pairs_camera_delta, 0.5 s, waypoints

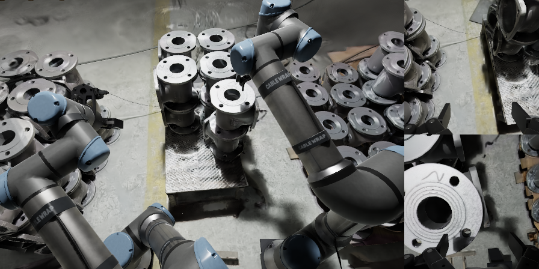R 197 -165 854, 1 56 83, 99 8 -7, 88. L -334 -28 803, 1 10 100, 100 2 -2, 88. Camera 1069, -1 -56 -83

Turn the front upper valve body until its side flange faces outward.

R: position x=+77 y=+55 z=-47 rotation rx=+0.0 ry=-0.1 rz=+0.0 | L: grip=+1
